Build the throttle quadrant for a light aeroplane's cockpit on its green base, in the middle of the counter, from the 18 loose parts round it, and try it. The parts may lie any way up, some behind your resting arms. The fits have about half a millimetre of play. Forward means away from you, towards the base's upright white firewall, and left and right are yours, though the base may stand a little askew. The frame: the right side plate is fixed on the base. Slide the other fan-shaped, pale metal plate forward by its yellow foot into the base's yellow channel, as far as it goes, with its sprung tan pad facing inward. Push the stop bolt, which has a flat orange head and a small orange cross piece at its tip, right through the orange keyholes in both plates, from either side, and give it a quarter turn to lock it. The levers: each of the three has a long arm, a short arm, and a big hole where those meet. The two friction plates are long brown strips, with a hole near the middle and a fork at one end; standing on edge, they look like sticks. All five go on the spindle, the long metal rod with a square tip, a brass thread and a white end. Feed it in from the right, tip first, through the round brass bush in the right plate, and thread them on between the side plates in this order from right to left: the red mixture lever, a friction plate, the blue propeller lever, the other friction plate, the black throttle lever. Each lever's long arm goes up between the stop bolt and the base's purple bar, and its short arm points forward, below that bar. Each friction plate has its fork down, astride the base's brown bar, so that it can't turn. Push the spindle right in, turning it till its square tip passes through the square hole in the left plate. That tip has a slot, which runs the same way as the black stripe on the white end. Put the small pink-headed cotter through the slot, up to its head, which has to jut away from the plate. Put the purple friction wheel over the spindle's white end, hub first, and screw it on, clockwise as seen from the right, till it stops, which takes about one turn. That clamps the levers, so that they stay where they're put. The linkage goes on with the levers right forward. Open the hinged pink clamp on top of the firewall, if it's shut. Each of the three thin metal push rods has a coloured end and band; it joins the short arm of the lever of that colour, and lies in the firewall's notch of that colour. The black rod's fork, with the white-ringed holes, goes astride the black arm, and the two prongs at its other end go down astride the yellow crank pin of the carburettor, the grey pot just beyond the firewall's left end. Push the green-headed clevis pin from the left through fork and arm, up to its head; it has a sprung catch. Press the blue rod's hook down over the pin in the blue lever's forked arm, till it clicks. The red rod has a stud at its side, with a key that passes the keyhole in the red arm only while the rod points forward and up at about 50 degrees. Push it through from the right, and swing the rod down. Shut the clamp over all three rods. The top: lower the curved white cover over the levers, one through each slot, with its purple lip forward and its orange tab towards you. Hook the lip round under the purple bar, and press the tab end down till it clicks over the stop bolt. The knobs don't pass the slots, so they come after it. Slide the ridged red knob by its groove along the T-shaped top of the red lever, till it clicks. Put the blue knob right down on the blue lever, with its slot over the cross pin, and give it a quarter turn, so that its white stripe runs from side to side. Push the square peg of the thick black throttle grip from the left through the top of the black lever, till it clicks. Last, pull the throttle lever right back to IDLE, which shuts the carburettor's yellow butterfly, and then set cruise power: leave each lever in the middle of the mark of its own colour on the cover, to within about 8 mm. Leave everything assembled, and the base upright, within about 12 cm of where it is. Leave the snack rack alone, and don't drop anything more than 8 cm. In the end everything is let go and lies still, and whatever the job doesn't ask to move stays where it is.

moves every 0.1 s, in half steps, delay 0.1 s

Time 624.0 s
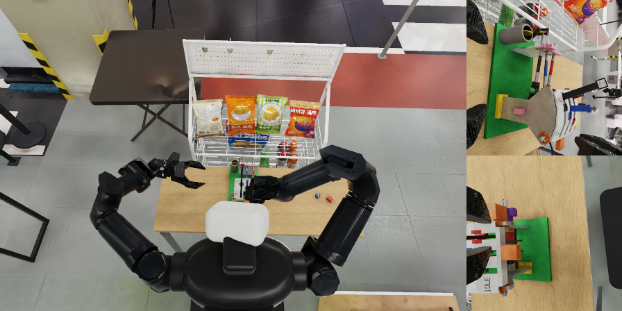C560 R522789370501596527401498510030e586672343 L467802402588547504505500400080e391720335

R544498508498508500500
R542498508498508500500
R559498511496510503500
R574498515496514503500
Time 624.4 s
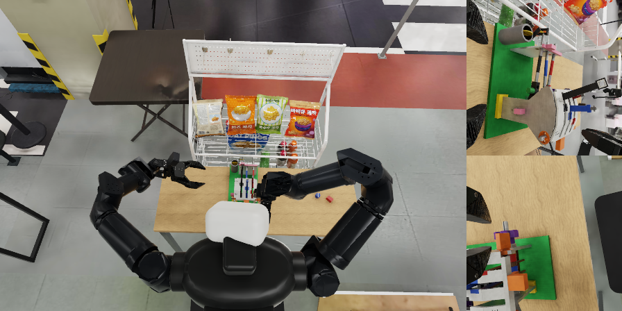C560 R535789372502597523402498517030e597672337 L467802402588547504505500400080e391720335

R550498509498510500500
R549500509498510500500
R563500511496514501500
R574500515494518503500
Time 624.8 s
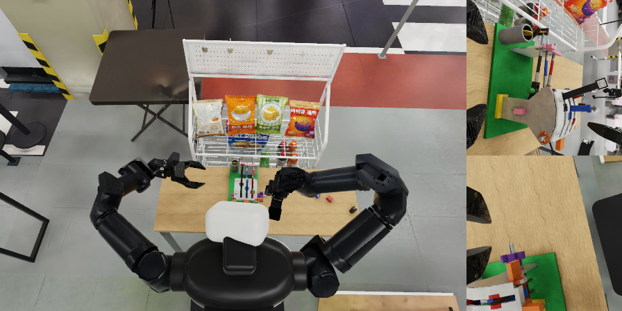C560 R545789373503598521403497524030e604673331 L467802402588547504505500400080e391720335

R549498511496510503500e535516471
R551498511496512501507
R563498511494516501508
R574498515494520503506
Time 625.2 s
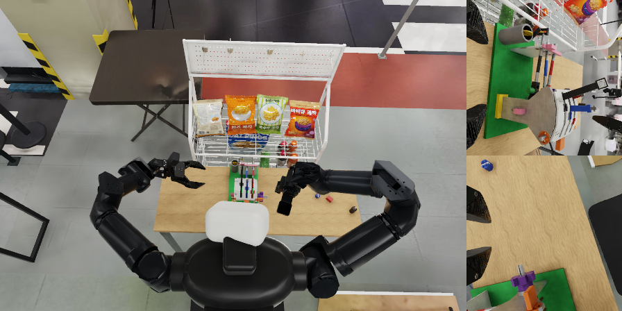C560 R557789375503598517406497533033e612675324 L467802402588547504505500400080e391720335

R549500511496514503500
R549500509496514501505
R563498509494516501505
R574498515494520503500
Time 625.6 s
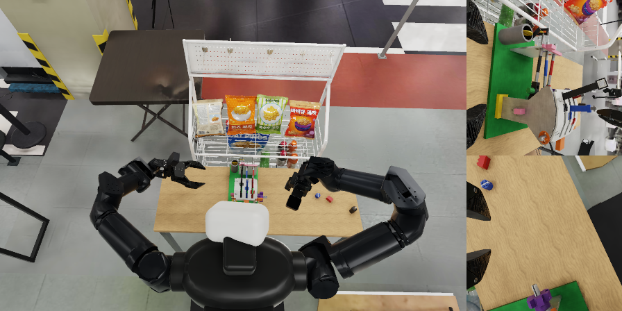C560 R568789377503599513410497543039e617678319 L467802402588547504505500400080e391720335

R551498511496514503500
R550504509496512503505
R561508509494516503505
R574508513494520501500
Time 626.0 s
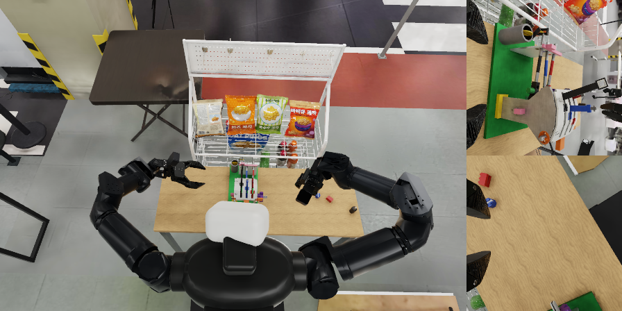C560 R580790379502600510415497553044e621681314 L467802402588547504505500400080e391720335

R547504510496512501500
R542516508498510500500
R550532507496510503500
R562540507494512503500
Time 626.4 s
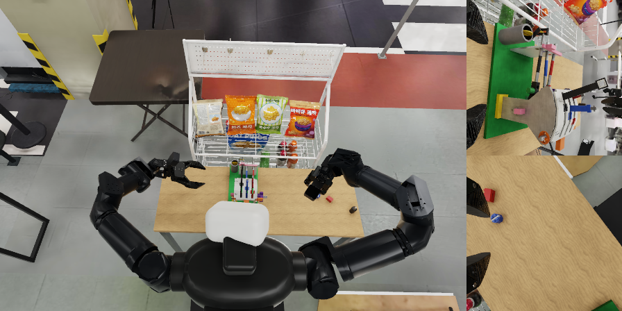C560 R591793382502600507420497560046e622683313 L467802402588547504505500400080e391720335

R560544507496512501500
R556548508496512501500
R554552504496510501500
R536534506498506500500
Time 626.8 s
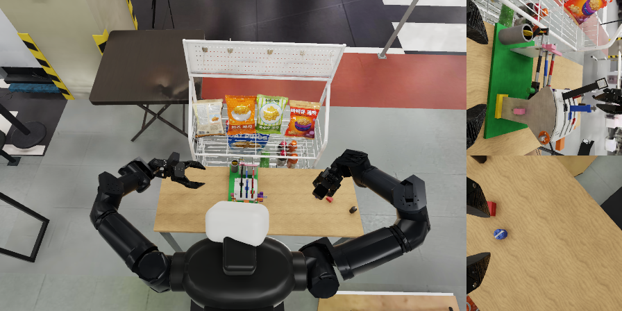C560 R602802383501600504425498566046e622687316 L467802402588547504505500400080e391720335

R536534506498506500500
R545542510498508500500
R552548507496510501500
R536532506496506501500
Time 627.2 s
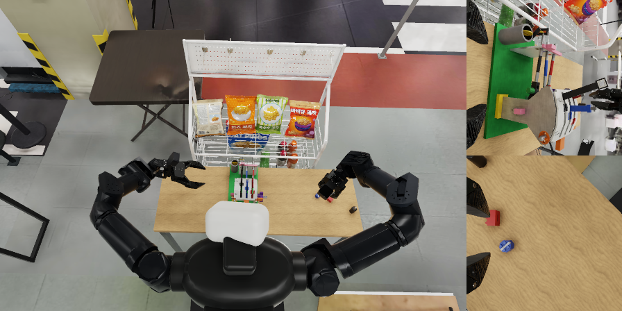C560 R611810385500600503429498570046e621691320 L467802402588547504505500400080e391720335

R529526505498506500500
R525526505
R527526503498504500500
R521518504
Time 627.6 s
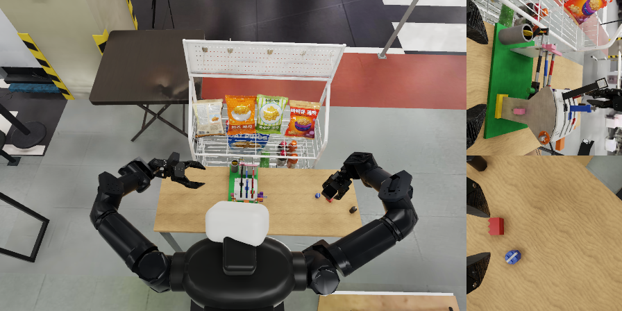C560 R617816385500600501431499573046e619695324 L467802402588547504505500400080e391720335

R517514505498504500500
R513512502
R511510504
R509510502
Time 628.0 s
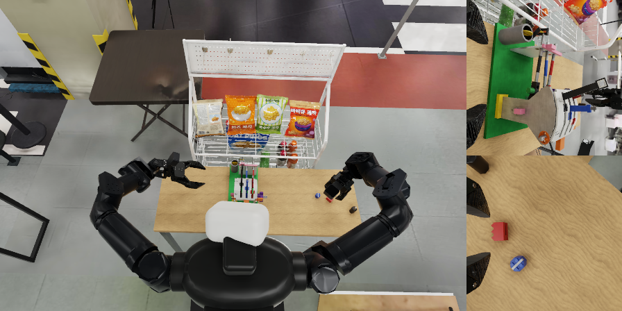C560 R620820386500600500433500574046e618697327 L467802402588547504505500400080e391720335

R509510502500502500500
R511510502
R506506501
hold
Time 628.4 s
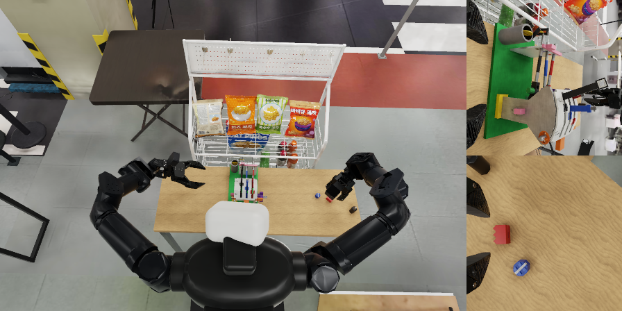C560 R622822386500600500433500575046e617699328 L467802402588547504505500400080e391720335

hold
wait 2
R498514500
R500528500
R502528500500498500500
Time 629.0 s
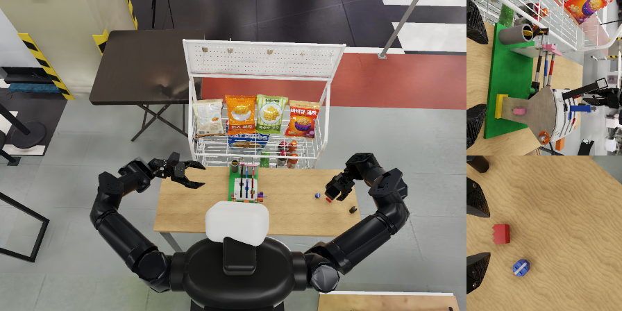C560 R622824386499600500433499575046e617700329 L467802402588547504505500400080e391720335

R502522502
R502518500500498498500
R502516500
R500514502500498500500
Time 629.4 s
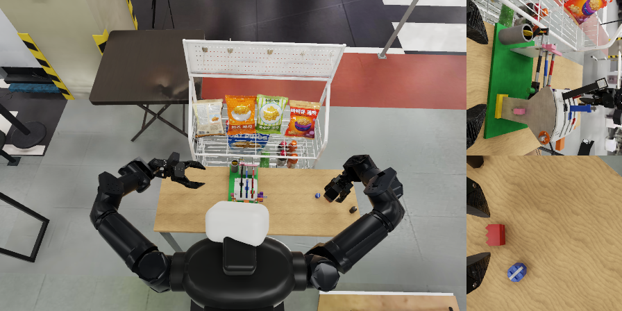C560 R622828386499600500432500574046e615703331 L467802402588547504505500400080e391720335

R502510502
R502510500
R500512500
R500510500
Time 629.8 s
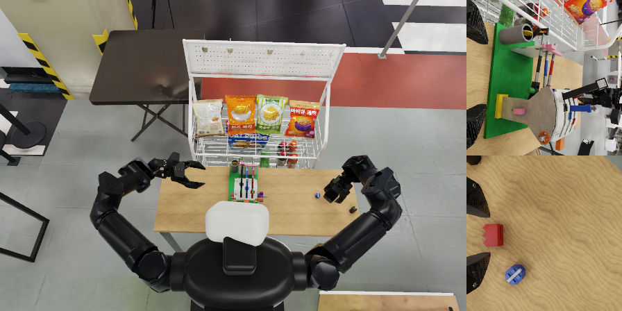C560 R622831386499600500432499573046e615704332 L467802402588547504505500400080e391720335

R502504502
hold
R498498502500498500460
R498500500500498500460
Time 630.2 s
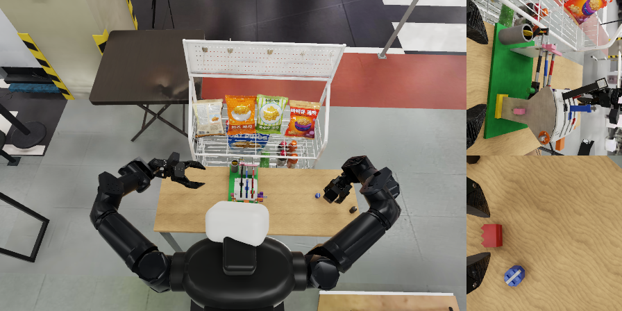C560 R623831386499600500432500573042e614705333 L467802402588547504505500400080e391720335

R500500502500500500462
R500500502500500500472
R500500500500500500472
R500500500500500500471
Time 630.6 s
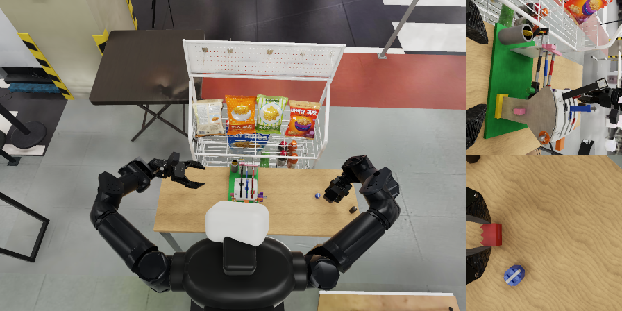C560 R623831386499600500431500573029e615704332 L467802402588547504505500400080e391720335

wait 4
R498468500
R498438500
R485434505507494503490
R472446501514488508490
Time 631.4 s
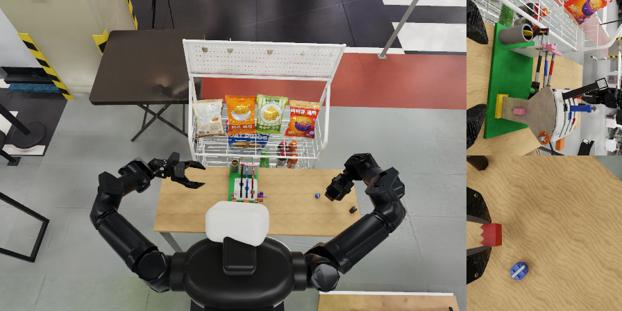C560 R622824387499600501431499572029e617701329 L467802402588547504505500400080e391720335

R453462499519482513490
R439470501523478516490
R433472500523476516490
R435472502525476516490
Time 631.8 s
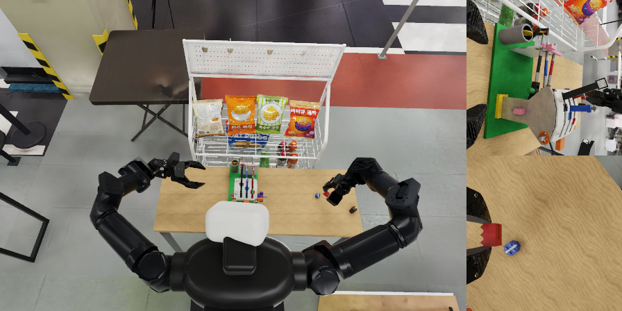C560 R613816387490598514422483561029e623696317 L467802402588547504505500400080e391720335

R435472502526476518490
R435472500524476518490
R435472502523476516490
R435472502525476516490
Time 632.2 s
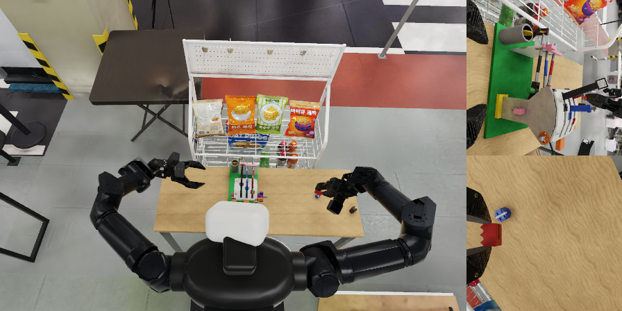C560 R601811388475592529416464541029e629700305 L467802402588547504505500400080e391720335

R433472500525476516490
R433470500526476518490
R435470502526476518490
R438470503525478516490
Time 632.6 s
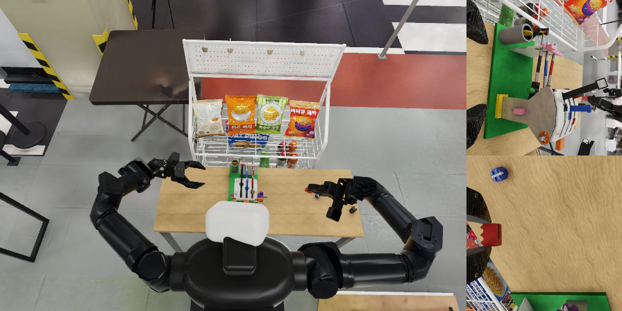C560 R588806387458582539416449517029e632709295 L467802402588547504505500400080e391720335

R436468504525476516490
R436468504525476516490
R440470503525476516490
R437470501525476516490
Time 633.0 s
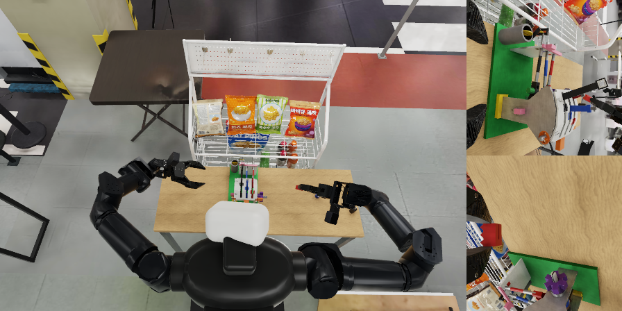C560 R575800388442568544421439492029e632715290 L467802402588547504505500400080e391720335

R439474499523476516490
R438474497523476516490
R443478498525476514490
R440478495523476514490
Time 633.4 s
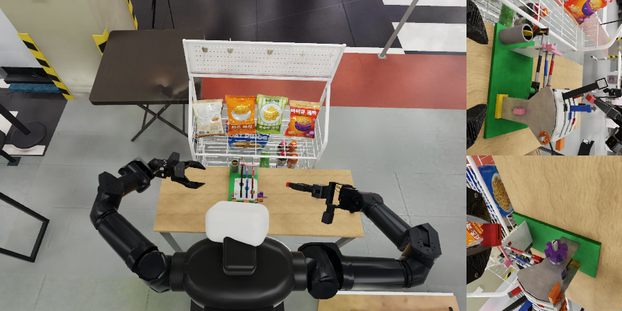C560 R563793389427552544433434466029e632712293 L467802402588547504505500400080e391720335

R443486488521476512490
R441484491521476514490
R440480495523476514490
R443480498525476514490
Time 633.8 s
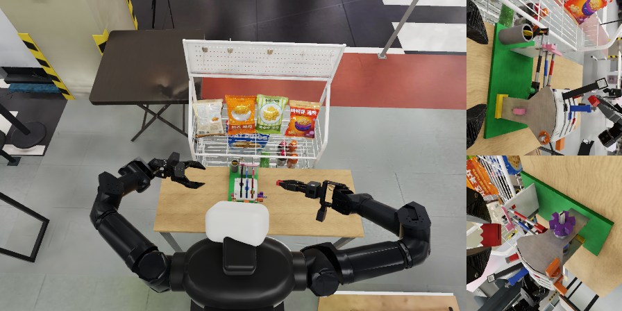C560 R550787389414535538449436443029e629704306 L467802402588547504505500400080e391720335

R443480498523476514490
R445480498523478514490
R445480498525478514490
R443480498525476514490
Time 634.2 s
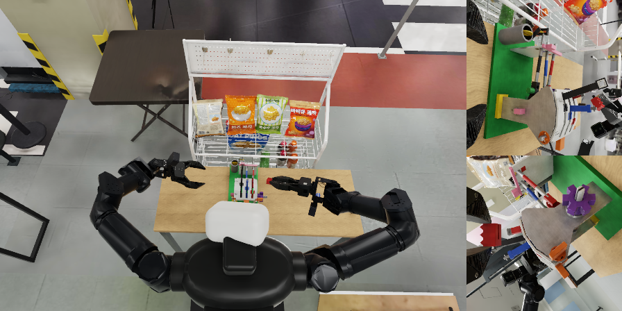C560 R538782388406519527467443425029e624705318 L467802402588547504505500400080e391720335

R443478500525476514490
R447480502523478514490
R468488502514488510490
R474496505511490506490
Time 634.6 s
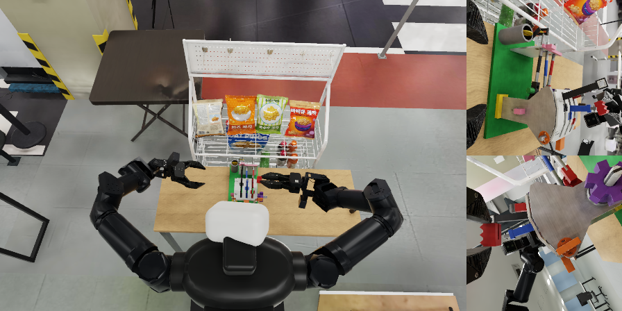C560 R526777388401506512487455412029e617711329 L467802402588547504505500400080e391720335

R472498503514488508490
R474498505511490506490
R491512506505496503490
R498516509
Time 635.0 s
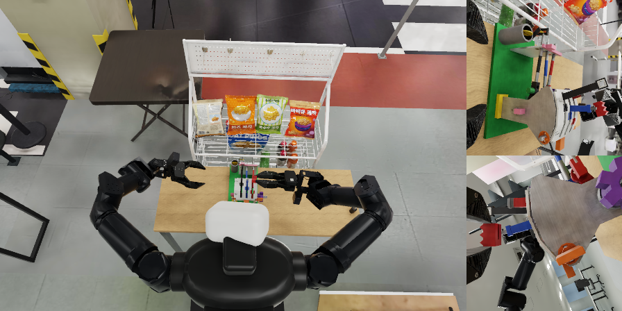C560 R522777388400501506494461408029e613714334 L467802402588547504505500400080e391720335

R499518504
R499514504
R499514504
R499512506
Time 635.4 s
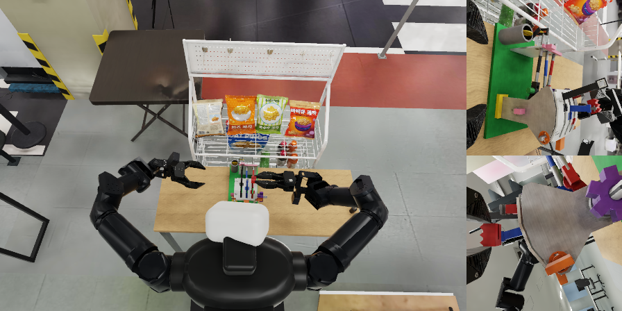C560 R521780389400501506495461408029e611717335 L467802402588547504505500400080e391720335

R499512506
R499506504
hold
hold
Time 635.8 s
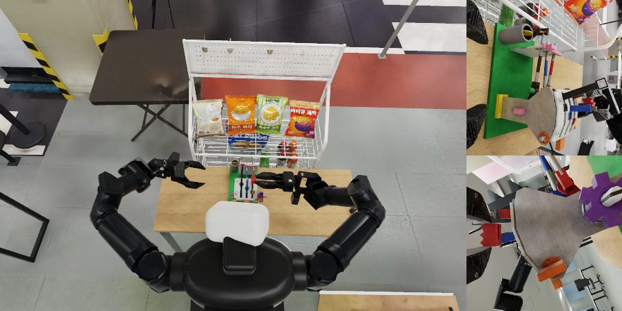C560 R521782390400501506495461408029e610719336 L467802402588547504505500400080e391720335

hold
R503502504500500498490
R505508505499500496490
R505506503
hold
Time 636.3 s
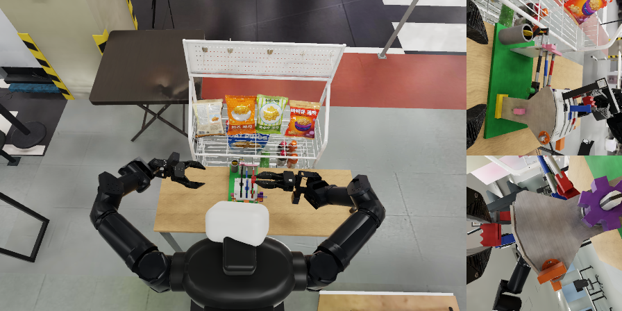C560 R522783390400502506494461408029e610718336 L467802402588547504505500400080e391720335

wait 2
R502504498
R500506498
R500506498
R500504498
hold
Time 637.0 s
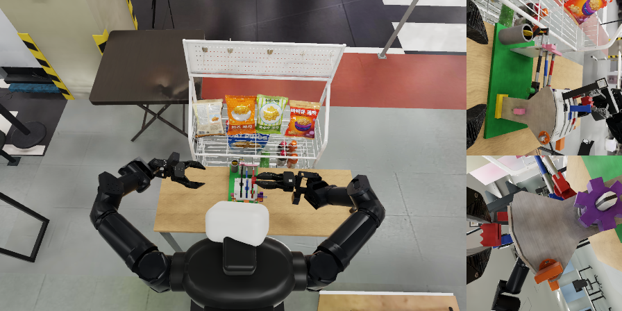C560 R522784390400502506494461408029e610719336 L467802402588547504505500400080e391720335

hold
R500500500
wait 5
R501500506
R500502510
R500504512
R501504514
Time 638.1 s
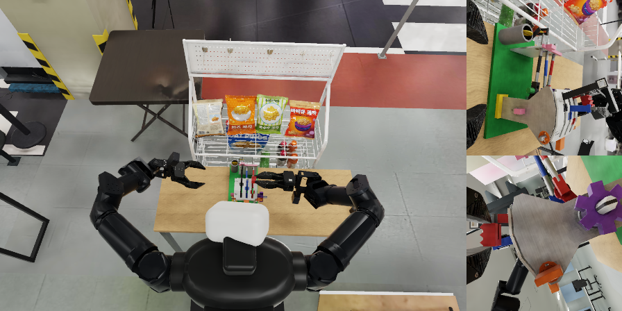C560 R522784391400502505494461408029e609719337 L467802402588547504505500400080e391720335

R500500500
R500500500500500500490
hold
hold
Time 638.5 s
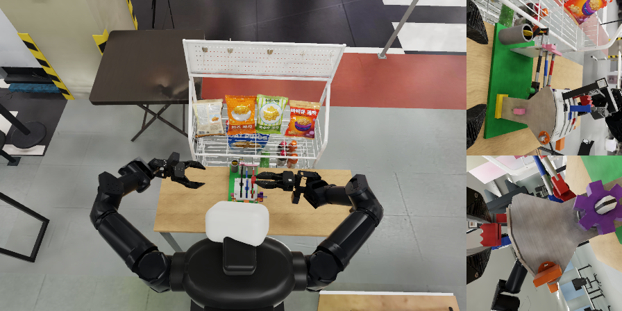C560 R521784391400502504495461408029e609719337 L467802402588547504505500400080e391720335

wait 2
R500498498
R499498496
R502496498
R504496499498502500490
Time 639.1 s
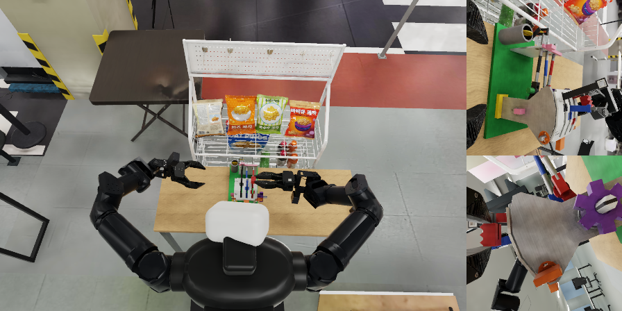C560 R521784390400502504495461408029e609719337 L467802402588547504505500400080e391720335

R504498499
hold
hold
hold
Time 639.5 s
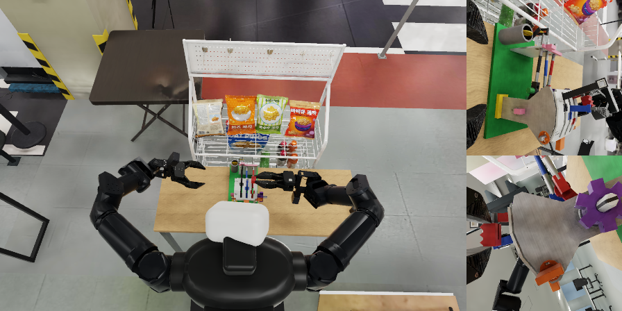C560 R522784390400502505495460408029e609719337 L467802402588547504505500400080e391720335

R501502504
R502504510
R500506510
R501506516
R500500500500500500490
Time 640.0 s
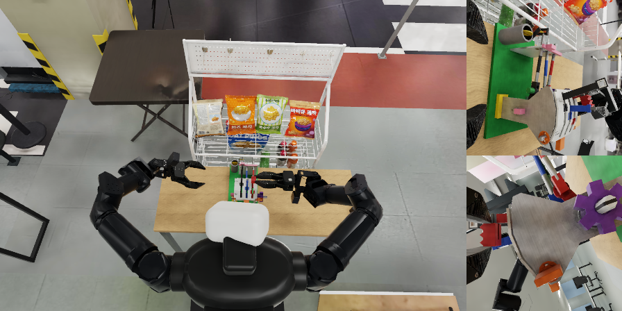C560 R521784391400501503496460408029e608720337 L467802402588547504505500400080e391720335

R500500500
hold
hold
hold
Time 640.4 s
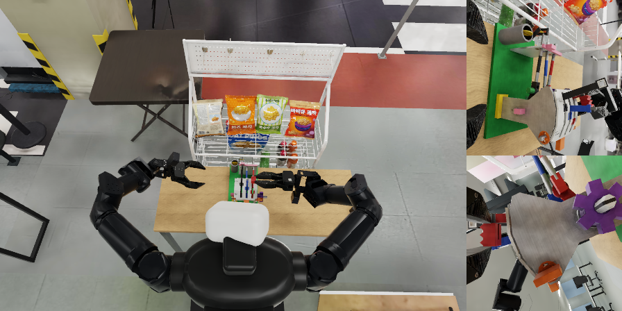C560 R521784391400501504496460409029e608720337 L467802402588547504505500400080e391720335

R500500498
R499498496
R504496497
R504494499
R502496498
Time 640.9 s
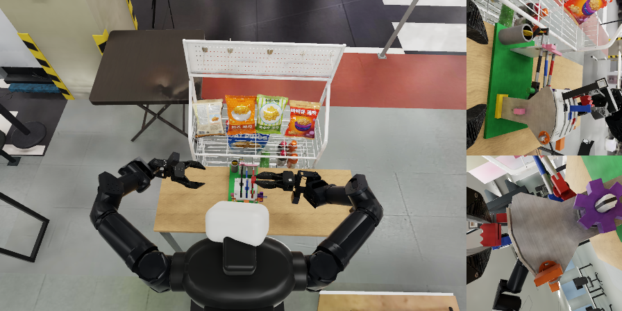C560 R522784391400502504495460408029e609719337 L467802402588547504505500400080e391720335

hold
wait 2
R502502498
hold
hold
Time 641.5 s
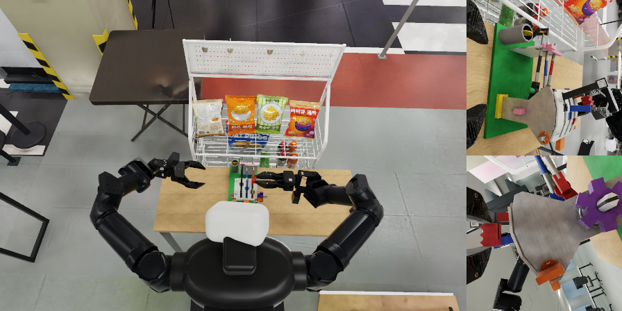C560 R522784390400502504496460408029e609719337 L467802402588547504505500400080e391720335

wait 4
R501502504
R500504510
R498504513
R499504516
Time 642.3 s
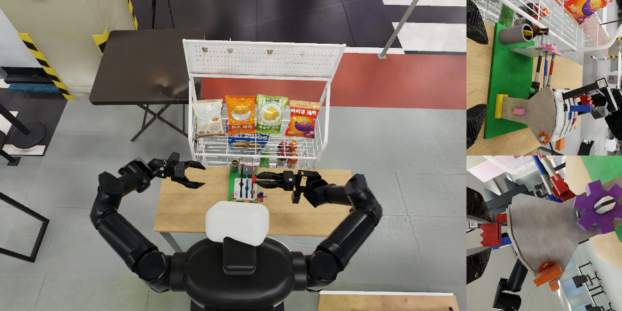C560 R522784391400501503497460409029e608720337 L467802402588547504505500400080e391720335

R500500500500500500490
R500500500
hold
hold
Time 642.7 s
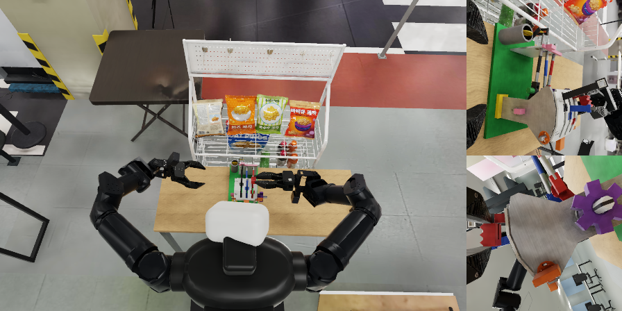C560 R521785390400501502498459409029e608720338 L467802402588547504505500400080e391720335

hold
R500498498
R499498496
R502494498
R502492500500504500490
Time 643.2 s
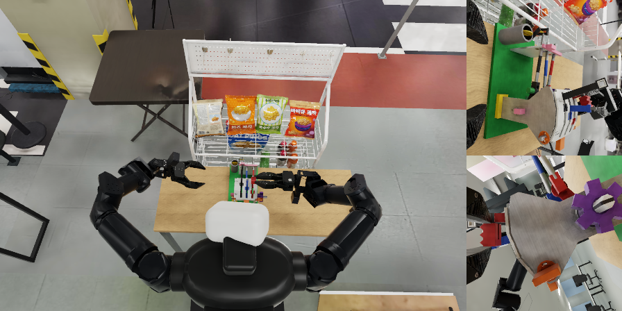C560 R521784390400501503497460409029e608720337 L467802402588547504505500400080e391720335

R502494500
R501498496
hold
hold
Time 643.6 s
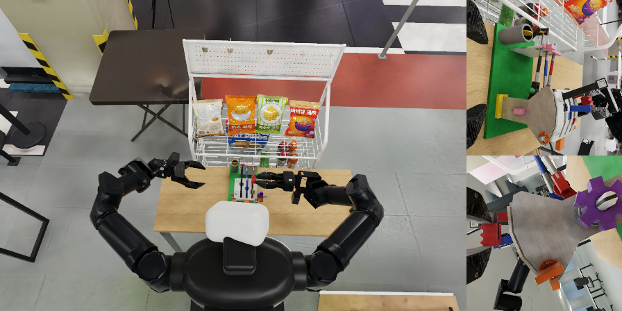C560 R522784390400501505495460409029e609719337 L467802402588547504505500400080e391720335

R501502506
R502504512
R500504512
R501506516
R500500500500500500490
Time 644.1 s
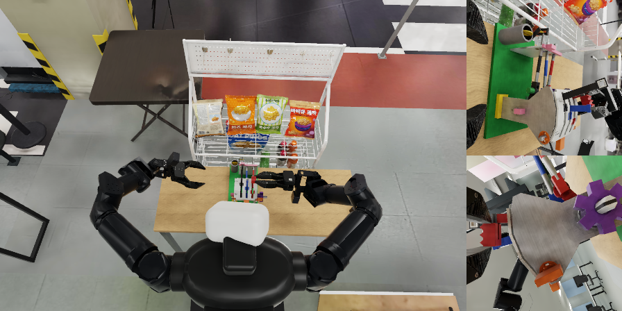C560 R522784391400501503497460409029e608720338 L467802402588547504505500400080e391720335

R500500500
hold
hold
hold
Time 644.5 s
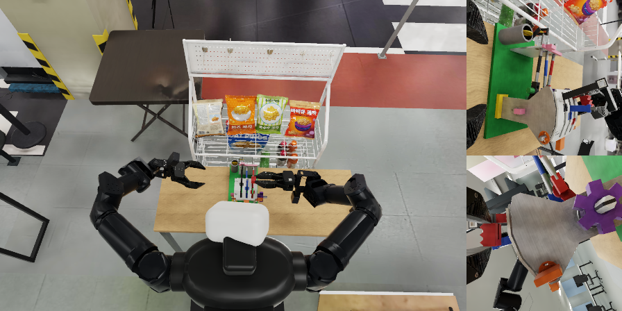C560 R522784391400501503497460409029e608720338 L467802402588547504505500400080e391720335

R503500504
R503498508
R503498508
R503498506
R501498506
R501500506
R501500506
R501500506
R501498506
R501498506
R501500506
R501500506
R501500506
R501498506
R502500512
R503502516
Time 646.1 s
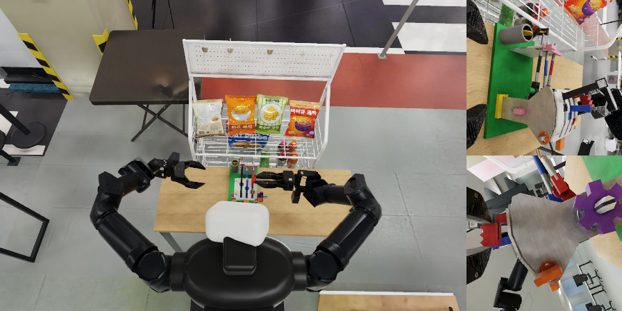C560 R522784391400501502497459409029e608720338 L467802402588547504505500400080e391720335

R502504522
R500500500500500500490
R500500500
hold
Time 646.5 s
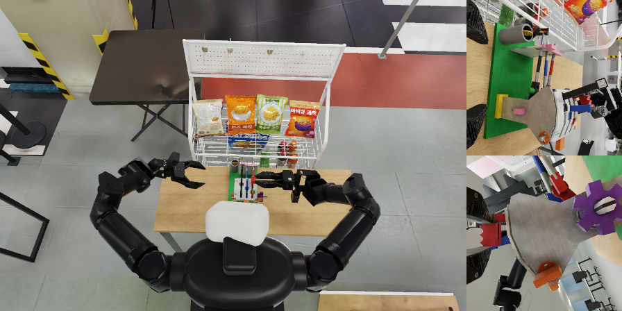C560 R521784391400501501499460409029e607720338 L467802402588547504505500400080e391720335

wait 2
R503498504
R505498507
R505498505
R505500505
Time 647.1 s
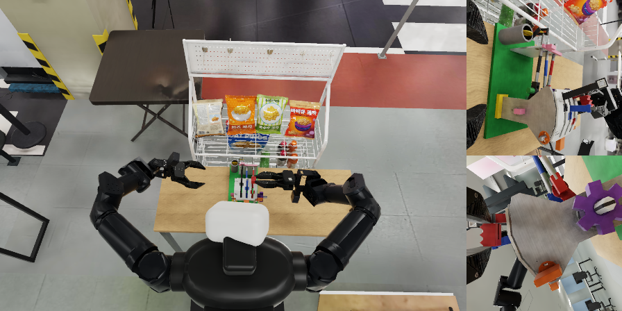C560 R522784391400501501499459409029e607720338 L467802402588547504505500400080e391720335

R503500506
R503500504
R501502504
R501502504
R499500504
R499500504
R499500504
R499500506
R499498506
R499498506
R501498506
R503496506
R503498506
R503498506
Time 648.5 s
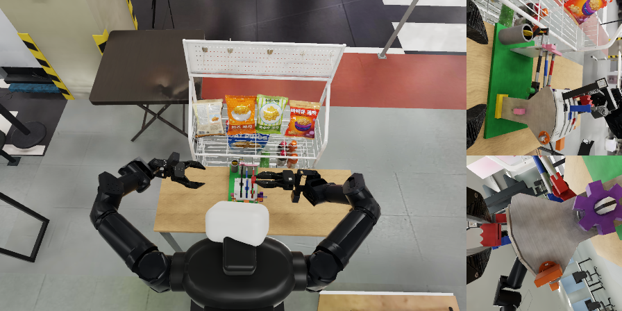C560 R522784391400501501499459409029e607720338 L467802402588547504505500400080e391720335

R503500506
R501500504
R501500506
R501500506
R501500506
R501500506
R501500506
R501500506
R501500506
R501500506
R502502510
R501504516
R501504518
R504506524
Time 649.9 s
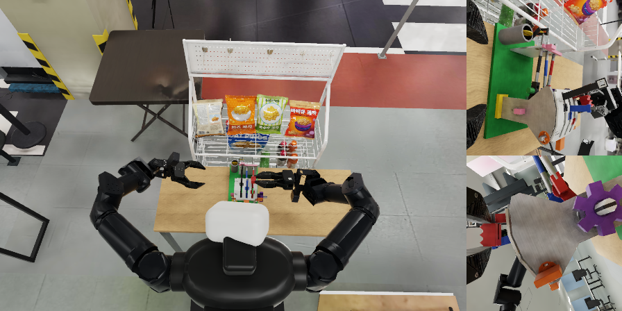C560 R521784391400500499501460409029e607721339 L467802402588547504505500400080e391720335

R505506530500508498490
R500500500500500500490
hold
hold
